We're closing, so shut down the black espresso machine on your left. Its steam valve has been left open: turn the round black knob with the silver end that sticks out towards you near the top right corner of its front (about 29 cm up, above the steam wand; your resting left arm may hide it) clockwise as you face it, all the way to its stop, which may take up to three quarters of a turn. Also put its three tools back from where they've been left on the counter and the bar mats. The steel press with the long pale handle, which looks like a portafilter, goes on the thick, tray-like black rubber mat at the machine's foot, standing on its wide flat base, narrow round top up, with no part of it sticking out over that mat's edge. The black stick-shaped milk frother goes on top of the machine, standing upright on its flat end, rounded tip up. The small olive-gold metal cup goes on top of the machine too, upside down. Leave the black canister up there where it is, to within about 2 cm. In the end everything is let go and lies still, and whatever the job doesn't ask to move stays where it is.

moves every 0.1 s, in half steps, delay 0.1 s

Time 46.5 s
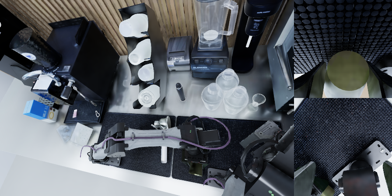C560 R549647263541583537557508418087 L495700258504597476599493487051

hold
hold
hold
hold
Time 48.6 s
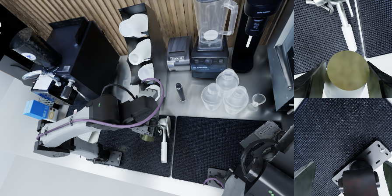C560 R549647263541583537557508418087 L451641298520591537592496461051

L351402631568490508490
L351402631568480508490
L353398631567474506490
L352394629567464506490
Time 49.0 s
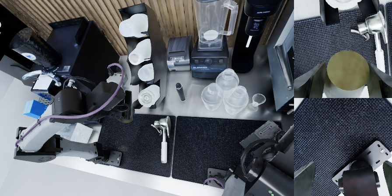C560 R549647263541583537557508418087 L434630313515580559595504470051

L355390624568458502490
L361386620568450502490
L360382617570444501490
L357382613569436504490
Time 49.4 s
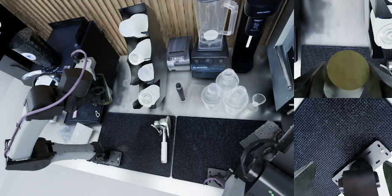C560 R549647263541583537557508418087 L413617330499562579599509494051

L352380610567432504490
L348388611564426507490
L346394610562424510490
L352412610556426511490
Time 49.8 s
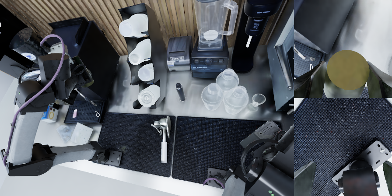C560 R549647263541583537557508418087 L392605348469540586595508531051

L361432612548428513490
L372446599540436513490
L378450581538442513490
L390452554536450512490
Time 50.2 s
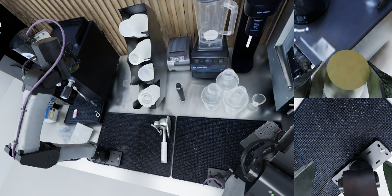C560 R549647263541583537557508418087 L373602366441526576580507560051

L399452533533456510490
L418468518529464507490
L432486508524470506490
L452504499518476506490
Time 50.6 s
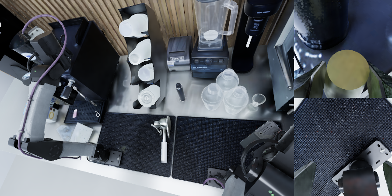C560 R549647263541583537557508418087 L361602372429518568570504572051

L468510494516482506490
L476494487515486504490
L477478483515488504490
L478478479509488504490
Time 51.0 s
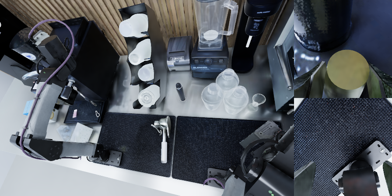C560 R549647263541583537557508418087 L360607374427515566567502574051

L478478477507488504490
L477478475507488504490
L477478475507488504490
L480480476507490502490
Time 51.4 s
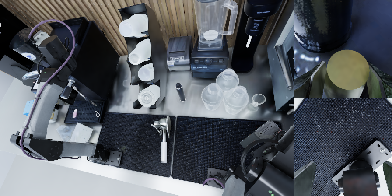C560 R549647263541583537557508418087 L359606373425514565566502575051

L483480481506492501490
L489482488506496501490
L497486495
L500492500
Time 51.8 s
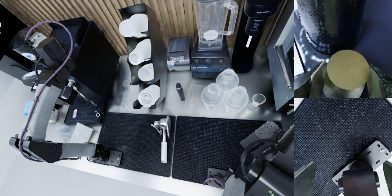C560 R549647263541583537557508418087 L357604371423512563564502577051

hold
hold
hold
hold
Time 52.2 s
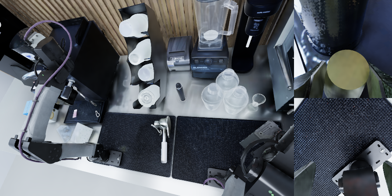C560 R549647263541583537557508418087 L357604371423511563563501577051

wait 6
L502510501
L502518501
L502520501
L502512500
L502506500502500500529
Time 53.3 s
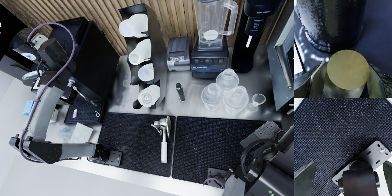C560 R549647263541583537557508418087 L357606371423512563563501577051

L502506500502500500529
L502504500500500500524
hold
hold
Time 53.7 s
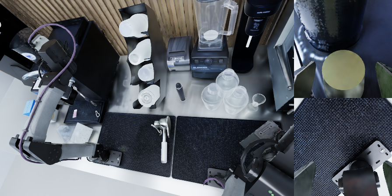C560 R549647263541583537557508418087 L357607371423511563563501577079

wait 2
L522490482
L543482465
L561476448498502500500
L570472440
L586480438492514502500
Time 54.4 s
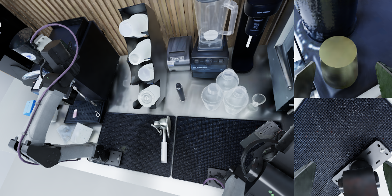C560 R549647263541583537557508418087 L366605367426511566567500575079

L602496436486528503500
L622516425480546509500
L632524416476558512500
L632538406474564519500
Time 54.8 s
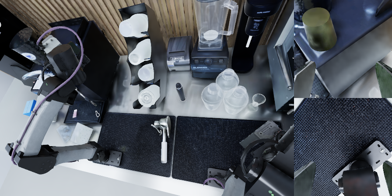C560 R549647263541583537557508418087 L390603355448514585586505552079

L631550402473568523500
L635560405471570526500
L638562409474570527500
L643564418477566524500
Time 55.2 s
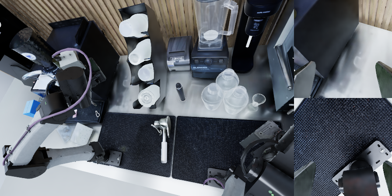C560 R549647263541583537557508418087 L411608341480519596597514518079

L644566422481562523500
L647564429484554520495
L657566433486548520495
L663570434489542515494
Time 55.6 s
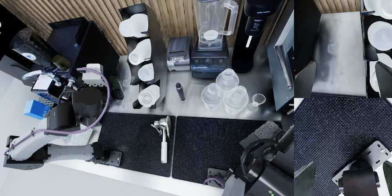C560 R549647263541583537557508418087 L437617328512526596595525481075

L665564435492538508500
L663556434493534498500
L660554432496530493500
L657564435497522486494
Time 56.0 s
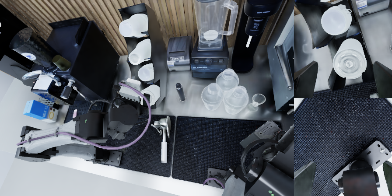C560 R549647263541583537557508418087 L459628319526530592589529465073

L656576437496518484494
L644596459497508478495
L632610476498498474500
L599624519502482465500
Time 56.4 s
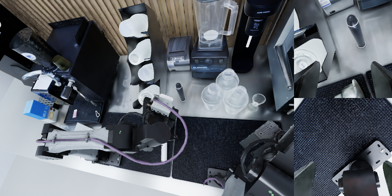C560 R549647263541583537557508418087 L482645312534529589588523459066

L566640552503470462500
L529634575506462464500
L506618591509458461500
L494584578509462463500
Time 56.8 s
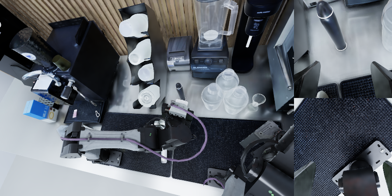C560 R549647263541583537557508418087 L487665320526525593594513470066

L491562556509470469500
L497534530507480478500
L498522517505486486500
L496520509503490495500
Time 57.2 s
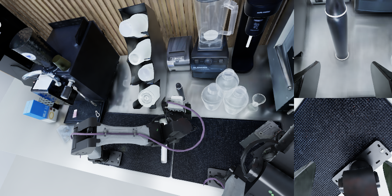C560 R549647263541583537557508418087 L487670326520520596598500479066

L492524508502492501500
L492526508503492503500
L490528509501492506500
L489526507501494506500
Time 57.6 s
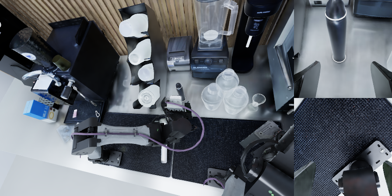C560 R549647263541583537557508418087 L487671326519519596598499481066

L491516504501496506500
L494506501
hold
hold
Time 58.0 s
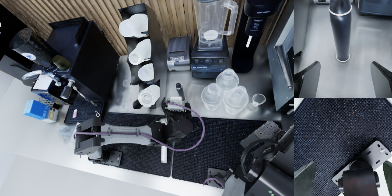C560 R549647263541583537557508418087 L486673327516518597599500483066

hold
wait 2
L502512524
L504522549
L506530566
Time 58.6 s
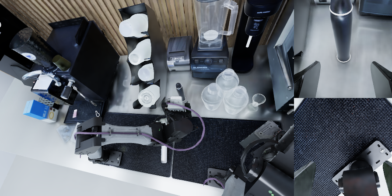C560 R549647263541583537557508418087 L485674330514518597599501485066

L511528563
L519518545497508497500
L526508531499512494500
L528502524499512494500
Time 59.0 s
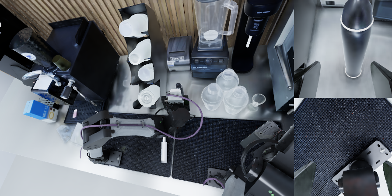C560 R549647263541583537557508418087 L484680340511518598599503488066

L528500524499510494500
L526500521499510496500
L527496518499510494500
L531490517500510492500
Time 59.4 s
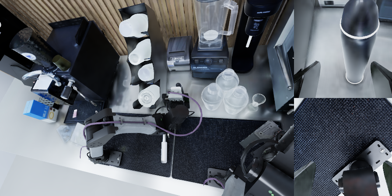C560 R549647263541583537557508418087 L484683343512519597599504487066

L531486517500508492500
L531486519500508492500
L531484517500508492500
L530484511500508492500
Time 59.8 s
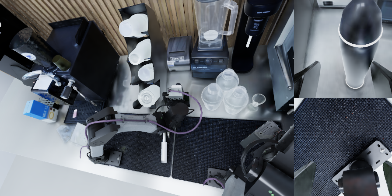C560 R549647263541583537557508418087 L484684346512520597599504487066

L529484507500508492500
L528482504500508492500
L528480504500508492500
L528480504500508492460
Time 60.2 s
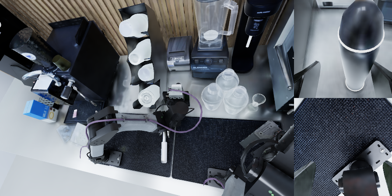C560 R549647263541583537557508418087 L485684346512520597599504487058

L528480504502508491460
L521484503501506494466
L513490501501504496484
L509488502501502496485
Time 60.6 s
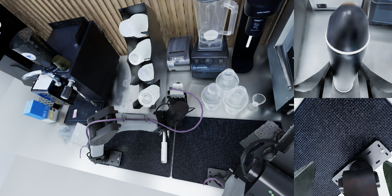C560 R549647263541583537557508418087 L487683346516520597599502484032

L507488502501500496485
L505488503
L502490501
L498496500
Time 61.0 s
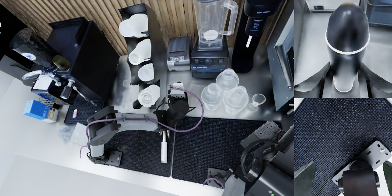C560 R549647263541583537557508418087 L488682346516519597599501483032

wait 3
L498464500
L500432500501500498490
L502402500502500493490
L504376499503500489490
L505344497507500480490
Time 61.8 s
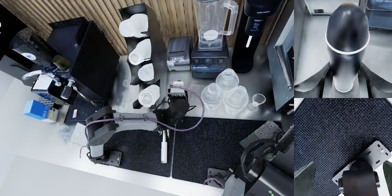C560 R549647263541583537557508418087 L489675347517519597599500483032

L502332493506500476490
L495322489508500473490
L488314484508500473490
L476308477507502471490
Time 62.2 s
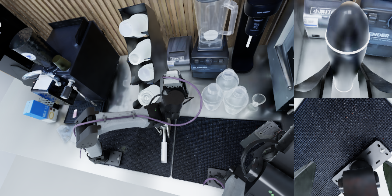C560 R549647263541583537557508418087 L491651347519512597598486483032

L467306473507502471490
L454308470507502471490
L449312467507502469490
L438320464507502471490
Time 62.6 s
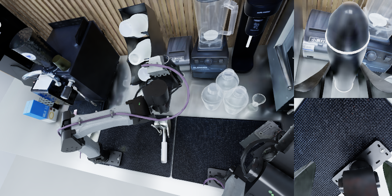C560 R549647263541583537557508418087 L486622346520503598594471482032

L429326464505502472490
L417332463505500472490
L409336465506500474490
L395346468506498474490
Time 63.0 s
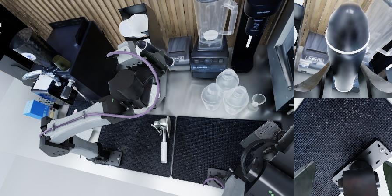C560 R549647263541583537557508418087 L475595343519495598588457481032

L386352472505498476490
L374364481505496480490
L367374485504494483490
L355390498503488489490
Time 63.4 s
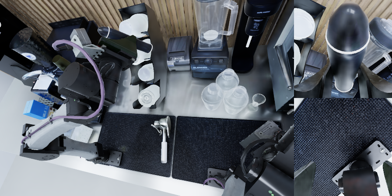C560 R549647263541583537557508418087 L458572340514489598581445482032

L352400501504484493490
L346420511502478500490
L344434519499474506490
L342458536495466520490
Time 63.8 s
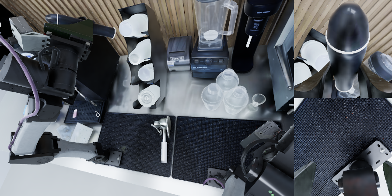C560 R549647263541583537557508418087 L433555343499484599578438491032

L345478548489462530490
L363514571479460542490
L388544591469460551490
L421582614456468556490
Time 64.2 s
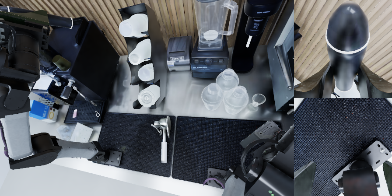C560 R549647263541583537557508418087 L402547353468486594580443518032

L438606624448474556490
L436616618444480549490
L425612607444484540490
L414600587450484531490
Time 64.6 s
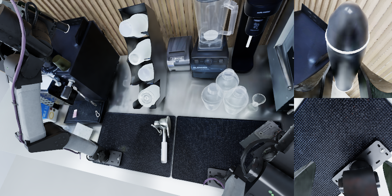C560 R549647263541583537557508418087 L388563374450499587583470548032

L407594574453486526490
L416588553457488519490
L426576543462492513490
L442566531467496510490
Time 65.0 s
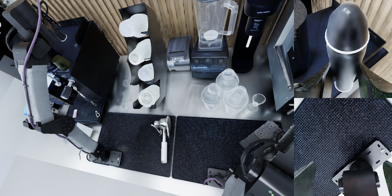C560 R549647263541583537557508418087 L370576385438511578577489563032

L450560523471496507490
L468560514479500505490
L483560508483502504490
L499558504488506503490
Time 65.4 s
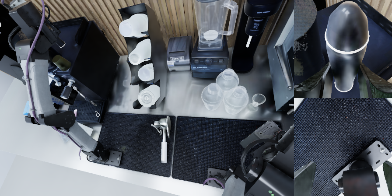C560 R549647263541583537557508418087 L362587390434519573574501567032

L505528495500506500490
L503488485512504497490
L501462479518504498490
L502456481516504498490
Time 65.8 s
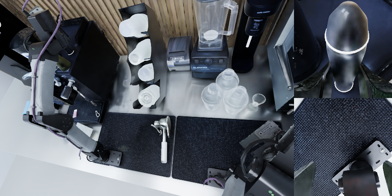C560 R549647263541583537557508418087 L363594391435522573575504566032

L502466481512504499490
L501474485508502498490
L501480485506502499490
L501482485
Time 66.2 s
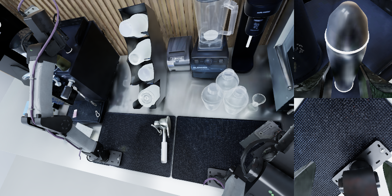C560 R549647263541583537557508418087 L363592390435520574575502566032

L502484489
L502492493
hold
L503508505
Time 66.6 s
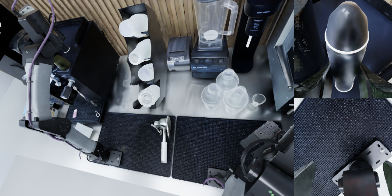C560 R549647263541583537557508418087 L363590388436518574576500565031

L503508505
L503508505
L503508505
L503508505
L501508504
L501508504
L501506504
L501504504
L501504504
L501512504
L501518504
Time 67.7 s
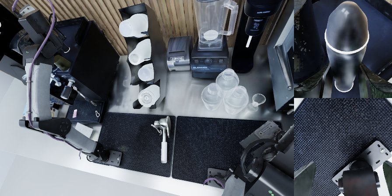C560 R549647263541583537557508418087 L363590388436519574576500565031

L500522502
L500508498
L498494492506500499490
L498486490510500500490
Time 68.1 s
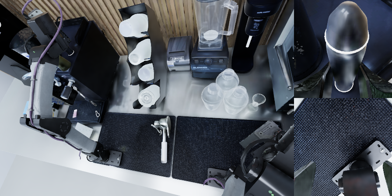C560 R549647263541583537557508418087 L363597390436522573576504565031

L497488488510500500490
L496486484508500498490
L497484486
L497484488
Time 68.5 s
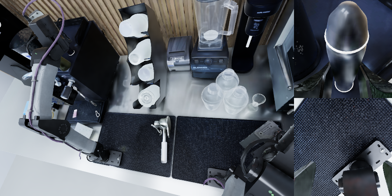C560 R549647263541583537557508418087 L363597390436520574576502565031

L499486488504500499535
L499484488504500499535
L499486488504500499527
L497488488
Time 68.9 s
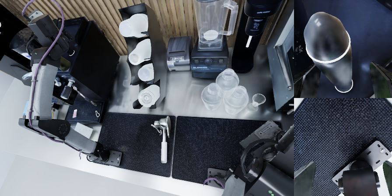C560 R549647263541583537557508418087 L363596390436520574576501565065

L498490490
L499498494
L500504498
L500508502
